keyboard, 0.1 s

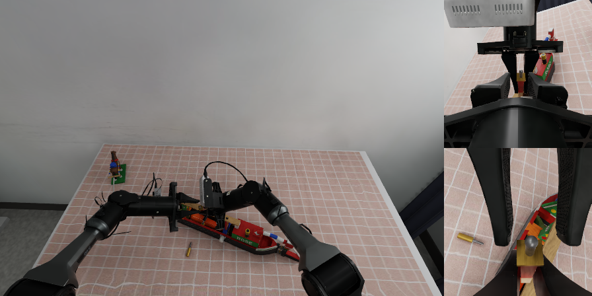R -66 694 400, -69 70 16, -11 -32 94, 9. L -86 651 388, 87 42 24, 10 34 -94, 25. Camera 890, 0 71 70, 100 0 0

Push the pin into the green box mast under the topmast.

R> d3 w1 e1 x9 L> a5 f3 s5 e1 j2
